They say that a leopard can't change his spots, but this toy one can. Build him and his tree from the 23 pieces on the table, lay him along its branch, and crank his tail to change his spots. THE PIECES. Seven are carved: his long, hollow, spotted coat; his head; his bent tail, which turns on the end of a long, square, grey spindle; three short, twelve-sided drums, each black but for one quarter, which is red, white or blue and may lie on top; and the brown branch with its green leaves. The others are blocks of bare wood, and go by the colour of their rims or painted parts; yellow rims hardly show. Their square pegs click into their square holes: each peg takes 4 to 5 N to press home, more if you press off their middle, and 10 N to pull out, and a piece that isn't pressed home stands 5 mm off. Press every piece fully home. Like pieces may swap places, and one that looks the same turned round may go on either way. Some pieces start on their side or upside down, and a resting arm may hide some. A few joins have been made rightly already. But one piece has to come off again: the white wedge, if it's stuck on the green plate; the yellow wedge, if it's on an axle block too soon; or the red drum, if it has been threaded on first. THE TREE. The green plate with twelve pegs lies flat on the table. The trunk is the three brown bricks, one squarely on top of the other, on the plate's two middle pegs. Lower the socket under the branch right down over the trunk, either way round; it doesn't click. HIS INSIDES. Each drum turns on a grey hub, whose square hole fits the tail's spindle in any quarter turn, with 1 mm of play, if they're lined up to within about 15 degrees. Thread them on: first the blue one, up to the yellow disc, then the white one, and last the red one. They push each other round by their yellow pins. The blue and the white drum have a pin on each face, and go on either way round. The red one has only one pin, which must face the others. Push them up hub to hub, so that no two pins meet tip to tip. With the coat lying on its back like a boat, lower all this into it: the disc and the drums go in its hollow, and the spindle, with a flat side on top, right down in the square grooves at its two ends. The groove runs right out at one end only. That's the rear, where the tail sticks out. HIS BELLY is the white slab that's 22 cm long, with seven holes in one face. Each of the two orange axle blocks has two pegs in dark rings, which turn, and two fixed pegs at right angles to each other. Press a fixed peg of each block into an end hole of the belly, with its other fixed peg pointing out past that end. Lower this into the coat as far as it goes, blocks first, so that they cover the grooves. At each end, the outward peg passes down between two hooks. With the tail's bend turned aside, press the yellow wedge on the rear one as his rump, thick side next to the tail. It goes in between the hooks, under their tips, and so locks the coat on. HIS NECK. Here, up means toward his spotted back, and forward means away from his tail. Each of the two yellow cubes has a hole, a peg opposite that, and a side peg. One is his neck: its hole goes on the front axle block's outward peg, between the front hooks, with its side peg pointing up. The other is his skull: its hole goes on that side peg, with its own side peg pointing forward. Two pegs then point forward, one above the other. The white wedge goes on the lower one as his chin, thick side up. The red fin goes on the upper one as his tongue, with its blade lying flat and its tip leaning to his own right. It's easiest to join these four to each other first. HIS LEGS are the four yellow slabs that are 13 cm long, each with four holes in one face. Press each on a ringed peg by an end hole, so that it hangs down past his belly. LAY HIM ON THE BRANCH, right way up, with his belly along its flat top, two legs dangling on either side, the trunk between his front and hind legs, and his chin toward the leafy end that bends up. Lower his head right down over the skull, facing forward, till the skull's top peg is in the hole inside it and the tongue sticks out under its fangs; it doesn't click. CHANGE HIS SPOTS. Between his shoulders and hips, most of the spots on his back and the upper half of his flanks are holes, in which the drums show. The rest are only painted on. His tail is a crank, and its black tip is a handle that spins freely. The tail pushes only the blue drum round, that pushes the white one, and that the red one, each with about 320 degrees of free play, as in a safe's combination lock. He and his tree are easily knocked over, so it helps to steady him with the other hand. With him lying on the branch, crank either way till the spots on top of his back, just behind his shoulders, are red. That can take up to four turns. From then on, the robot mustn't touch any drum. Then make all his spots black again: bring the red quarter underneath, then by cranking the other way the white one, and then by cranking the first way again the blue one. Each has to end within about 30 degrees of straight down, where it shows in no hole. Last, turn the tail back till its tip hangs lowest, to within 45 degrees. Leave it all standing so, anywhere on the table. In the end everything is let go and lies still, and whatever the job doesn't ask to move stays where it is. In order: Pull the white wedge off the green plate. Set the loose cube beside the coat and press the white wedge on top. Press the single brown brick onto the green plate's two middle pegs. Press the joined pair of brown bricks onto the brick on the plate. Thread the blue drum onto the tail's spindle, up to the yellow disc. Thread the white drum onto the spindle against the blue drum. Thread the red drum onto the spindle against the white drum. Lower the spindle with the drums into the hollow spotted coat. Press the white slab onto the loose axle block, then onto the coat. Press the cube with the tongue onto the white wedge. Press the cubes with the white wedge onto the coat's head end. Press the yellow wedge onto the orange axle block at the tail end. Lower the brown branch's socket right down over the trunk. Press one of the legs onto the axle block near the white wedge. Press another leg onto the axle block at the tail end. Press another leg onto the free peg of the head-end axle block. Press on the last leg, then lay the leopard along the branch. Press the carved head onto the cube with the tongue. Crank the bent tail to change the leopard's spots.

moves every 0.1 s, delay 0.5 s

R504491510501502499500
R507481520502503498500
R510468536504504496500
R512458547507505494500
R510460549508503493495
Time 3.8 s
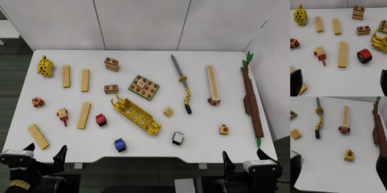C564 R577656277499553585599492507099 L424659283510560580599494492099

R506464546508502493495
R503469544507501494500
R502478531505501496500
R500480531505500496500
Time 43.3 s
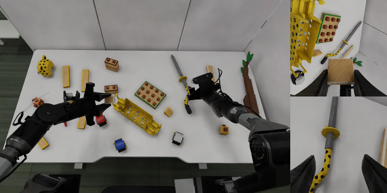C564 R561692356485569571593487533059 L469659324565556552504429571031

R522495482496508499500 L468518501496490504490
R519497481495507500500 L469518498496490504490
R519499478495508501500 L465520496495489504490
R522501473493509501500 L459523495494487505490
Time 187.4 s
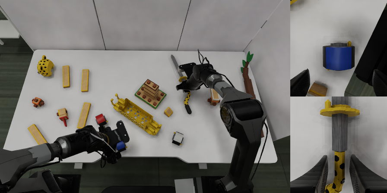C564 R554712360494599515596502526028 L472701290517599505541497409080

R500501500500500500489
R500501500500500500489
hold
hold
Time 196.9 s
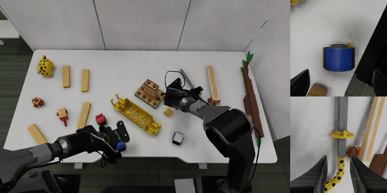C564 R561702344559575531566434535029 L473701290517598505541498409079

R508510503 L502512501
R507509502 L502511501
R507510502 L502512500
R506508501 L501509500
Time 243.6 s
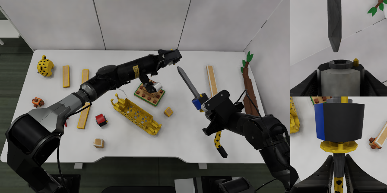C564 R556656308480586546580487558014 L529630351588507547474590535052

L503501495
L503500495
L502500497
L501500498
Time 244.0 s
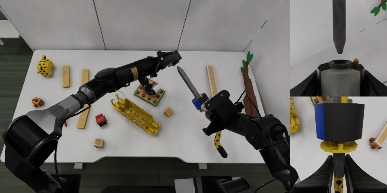C564 R556656308480586546580487558014 L528630349588505546477591535052

L500500498
hold
hold
hold
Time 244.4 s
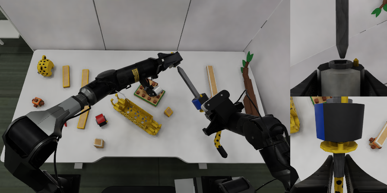C564 R556656308480586546580487558014 L529630347588504546477591535052

hold
L502503499
L503506500500501500490
L503505500
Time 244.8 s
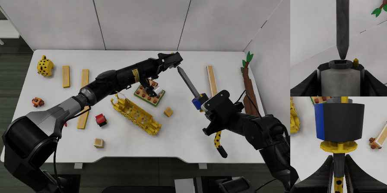C564 R556656308480586546580487558014 L529630347588504547477591535052

L503507500
L503509500
L504509499
L505509497
L506505495
L506503494
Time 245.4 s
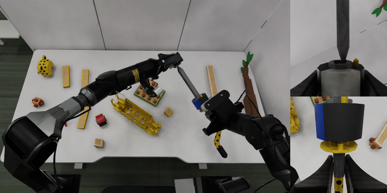C564 R556656308480586546580487558014 L529630347588504547477591536052

L506503494
L505505494
L505506494
L506506494
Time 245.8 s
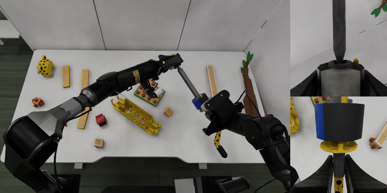C564 R556656308480586546580487558014 L530631347588504547477590536052

L505504496
L505504495500499500490
L505504494
L505504495
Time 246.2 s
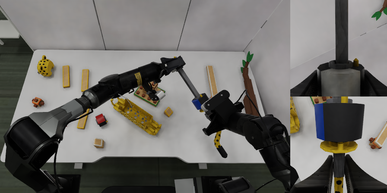C564 R556656308480586546580487558014 L531632344589504546478591536052

L504504496
L504505497
L504506497
L504507497
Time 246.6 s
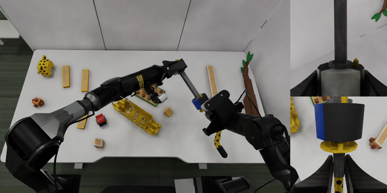C564 R556656308480586546580487558014 L533633343589504546477591536052

L505507496
L506507495
L506507495
L506508495
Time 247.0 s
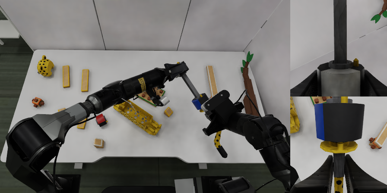C564 R556656308480586546580487558014 L534634341588504547477591536052

L507508495
L507508495
L507508495
L507508494
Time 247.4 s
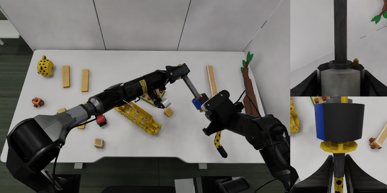C564 R556656308480586546580487558014 L535635340588503547477591536052

L506508495
L506507495
L507506494499501499490
L507506494
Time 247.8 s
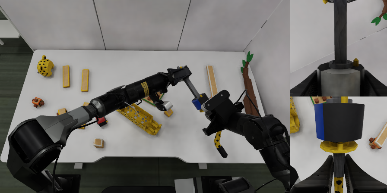C564 R556656308480586546580487558014 L536636338588503547477591536052

L508507493
L508507493
L507506494
L507506494
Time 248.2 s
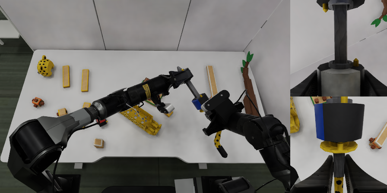C564 R556656308480586546580487558014 L538637336588504547477591536052

L507506494
L506506495
L506506494
L507506494
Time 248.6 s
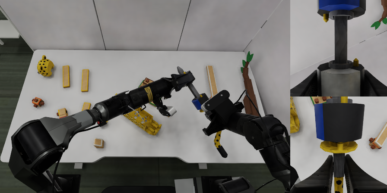C564 R556656308480586546580487558014 L539638334588504547477591535052

L507506494
L507506494
L507506494
L506506495
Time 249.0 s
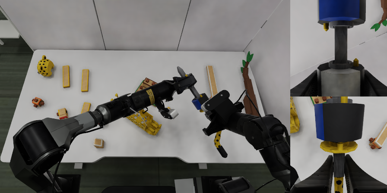C564 R556656308480586546580487559014 L541639332588504547477591535052

L507506494500500499490
L507506494
L506506494
L507506494
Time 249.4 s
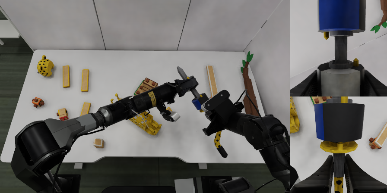C564 R556656308480586546580487559014 L542640331588504547477591535052

L507506494
L507506494
L505504496
L503503498
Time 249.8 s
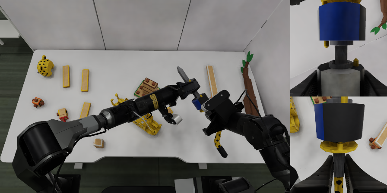C564 R556656308480586546580487559014 L544642329588504547477591535052

L502503499
L502503499
L502502499
L502503499
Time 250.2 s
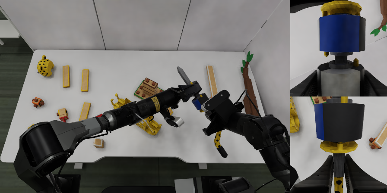C564 R556656308480586546580487559014 L545643327588504547477591535052

L502502499
L502502499
L502502499
L501502500
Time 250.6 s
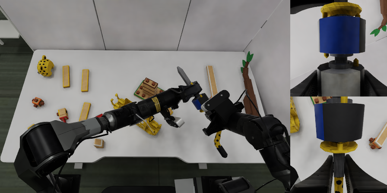C564 R556656308480586546580487559014 L545643327588504547477591535052

L501502500
L501502500
L501502500
L501502500
L501502500
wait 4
L500501500500500500520
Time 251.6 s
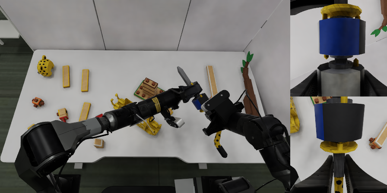C564 R556656308480586546580487558014 L546643327588504547478591535052

L500501500500500500520
L500501500500500500517
hold
hold
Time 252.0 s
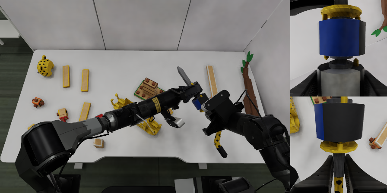C564 R556656308480586546580487558014 L546643327588503547478591535052

hold
hold
L488504495499500501500
L476507489498500502500
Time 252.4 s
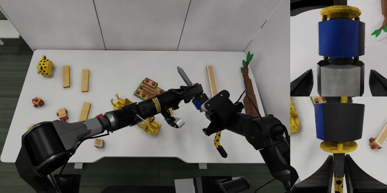C564 R556656308480586546580487558014 L546643327588503547478591535071

L465494490497498500500
L459475494497496496500
L460474509492492496500
L462481521487488498500
L467499527482487501500
L469512527479486503500
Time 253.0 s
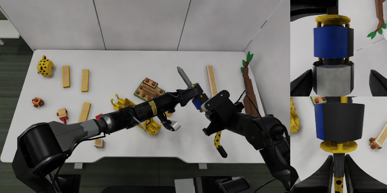C564 R556656308480586546580487558014 L542646324588506546476591533071

L471520526478486504500
L472524523479487504500
L472525521479487503500
L472524520479486503500
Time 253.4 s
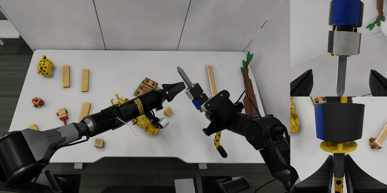C564 R556656308480586546580487558014 L530639327584508553477594524071

L471524517480486503505
L470523515480485503505
L469521513480485501500
L469521512480485501500
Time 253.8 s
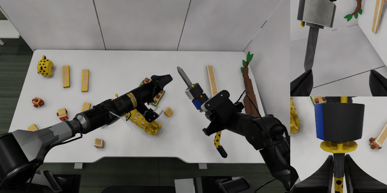C564 R556656308480586546580487558014 L522646334576524561470595501071

L468521510480484501500
L468521508481484502500
L468519506482485502500
L468518504482484501500
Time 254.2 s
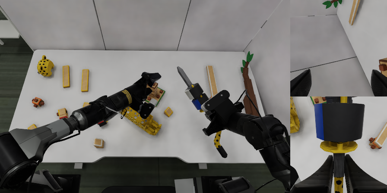C564 R556656308480586546580487558014 L511657340563543564467590472076

L468516502482483500500
L468516500482483500500
L468515498482482500500
L468514497482482500500
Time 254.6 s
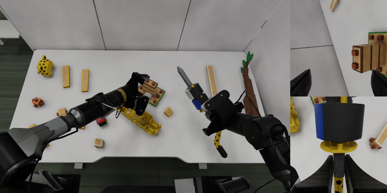C564 R556656308480586546580487558014 L503666343552558563470581451076

L468513495483482500500
L469512493483482501500
L469511491483482501500
L470511490483481501500
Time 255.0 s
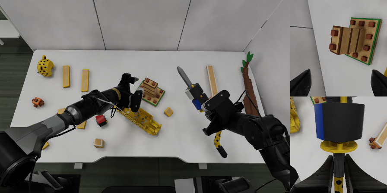C564 R556656308480586546580487558014 L491674343538573557479567429076

L470510488483481500500
L471509487484481500500
L472509484484481501500
L473510483483482502500
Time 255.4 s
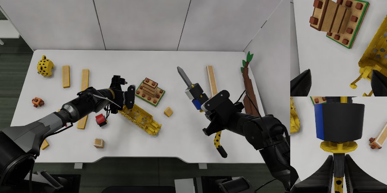C564 R556656308480586546580487558014 L481681341525584548493551414076

L473512480483482503500
L474513479482482503500
L475513478482482503500
L475514476482482504500
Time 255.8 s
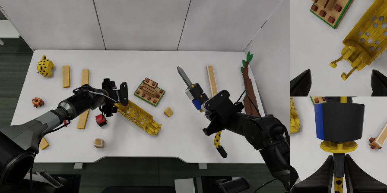C564 R556656308480586546580487558014 L471686337515592536510535407076

L483509483487488503500
L487511484489491503500
L489513485489493503500
L490514485489493503500
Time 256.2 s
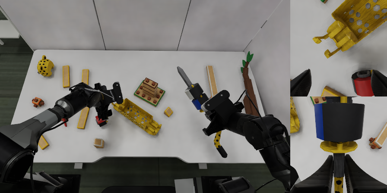C564 R556656308480586546580487558014 L462690331505598521528519406076

L490513485489494504500
L492509487492496503500
L493508489493497502500
L494507490494497502500
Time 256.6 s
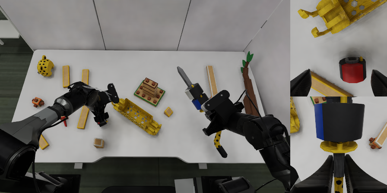C564 R556656308480586546580487558014 L457693326500600509539509408076

L494508489493497502500
L494508488493497503500
L493508488493497503500
L494507489494497502500
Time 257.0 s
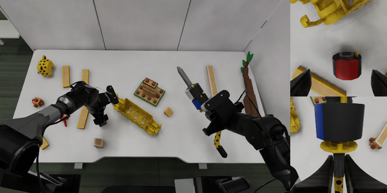C564 R556656308480586546580487558014 L454697324497600502544503410076

L495505491495498502500
L496503493496499501500
L497502494496499501500
L497501494496499501500
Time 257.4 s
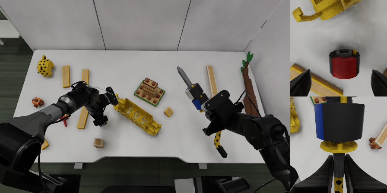C564 R556656308480586546580487558014 L453699322495600498546501411076

L497501494497500501500
L497501495
L497500495
L497500495
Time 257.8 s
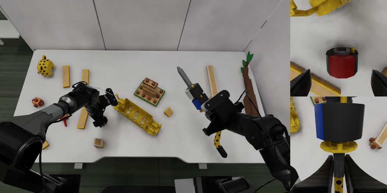C564 R556656308480586546580487558014 L453700321495600496547499412076

L498500496
L497501496
L497500496
L498500496
L498500495
L498500496
L497500496
L497500496
L497500496
L498500495
L498500496
L498500496
L498500496
L498500496
L498500496
L498500496
L499500497
L499500498
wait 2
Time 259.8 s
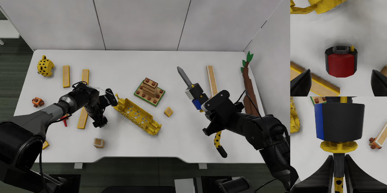C564 R556656308480586546580487558014 L452700321494600495547498412076

hold
L502510502501500498500
L503518504502500497500
L504522506502500497500
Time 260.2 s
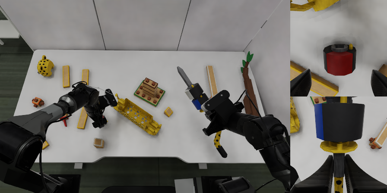C564 R556656308480586546580487558014 L452700320494600494547497412076

L504517507503500497500
L504514506502500498500
L502512504
L502512503
L501511502
L501510503
